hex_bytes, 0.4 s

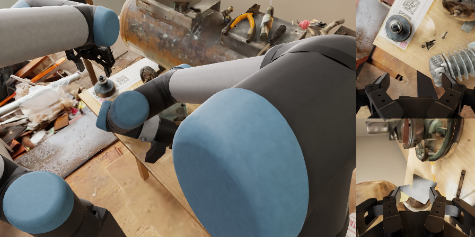R 73 615 389, 91 42 -5, -40 90 16, 48. L -268 539 616, 1 100 -1, 97 -1 -25, 85. Camera 729, -1 79 62, 100 1 0

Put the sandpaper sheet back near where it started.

83281681994B7BE29E8CA800800800800800800000
